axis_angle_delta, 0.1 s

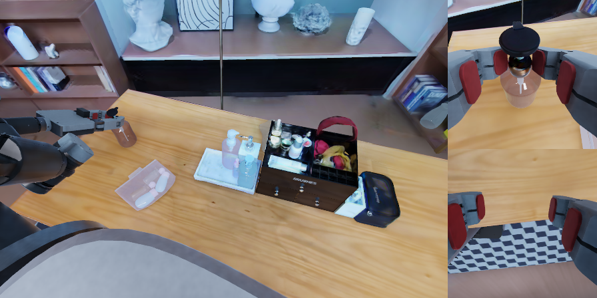R 335 -435 281, -2 -1 -100, -4 -100 1, 104. L 466 744 157, 81 -5 -58, -8 -100 -3, 32. Base. Head 27 52. Camera 73 36 790, 55 28 -79, 45 -89 -1

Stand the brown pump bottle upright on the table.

right gripper: 10.5
left position: 0.0 0.0 -0.5; rotation: -0.67 0.57 -0.48 0.1; gripper: 3.1
base: 0.0 0.0 0.0
